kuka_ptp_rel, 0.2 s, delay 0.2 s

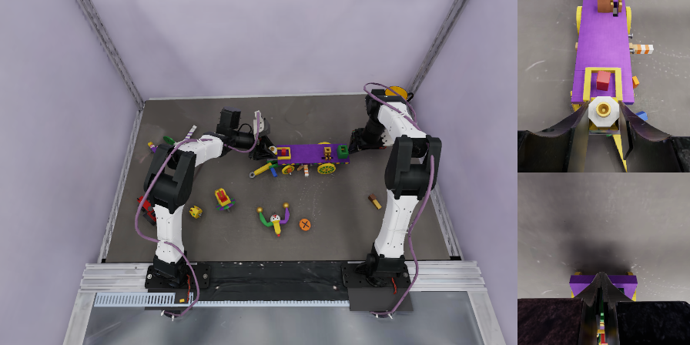R joints -2 121 101 -68 -1 86, 415 -290 68, 2 1 -100, -100 -2 -2, 0. L joints -22 119 78 2 62 34, 407 -4 95, 1 -95 -30, -100 -2 4, 30. Camera -162 12 954, 49 4 -87, 0 -100 -4

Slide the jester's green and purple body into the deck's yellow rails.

R: PTP_REL {A1 -0.11, A2 0.00, A3 0.01, A4 -0.02, A5 -0.02, A6 -0.10}
L: PTP_REL {A1 0.39, A2 -0.30, A3 -0.34, A4 -0.40, A5 0.30, A6 0.56}
L: GRIP(0.3)
